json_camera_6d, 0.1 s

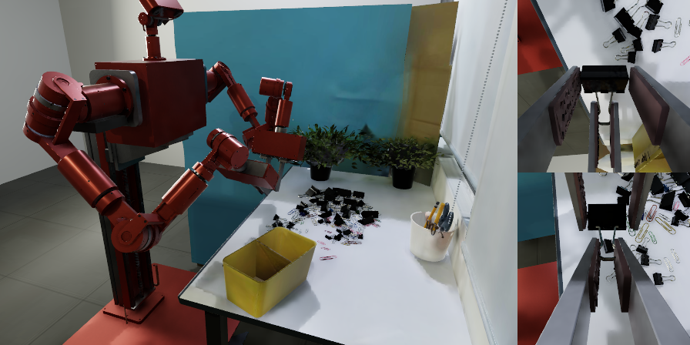R 17 55 1060, 38 44 81, 85 19 -50, 10. L 39 42 1091, -17 98 8, 85 19 -50, 37. Camera 544, 0 -94 -34
{"right": {"position": [0.017, 0.055, 1.060], "rotation": [0.372, -0.878, 0.302, 0.848, 0.189, -0.495], "gripper": 0.010}, "left": {"position": [0.039, 0.042, 1.091], "rotation": [0.506, 0.020, 0.863, 0.846, 0.188, -0.500], "gripper": 0.037}}

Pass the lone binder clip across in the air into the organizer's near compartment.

{"right": {"position": [0.016, 0.055, 1.061], "rotation": [0.370, -0.878, 0.304, 0.849, 0.187, -0.494], "gripper": 0.000}, "left": {"position": [0.039, 0.042, 1.091], "rotation": [0.506, 0.020, 0.862, 0.846, 0.187, -0.500], "gripper": 0.053}}
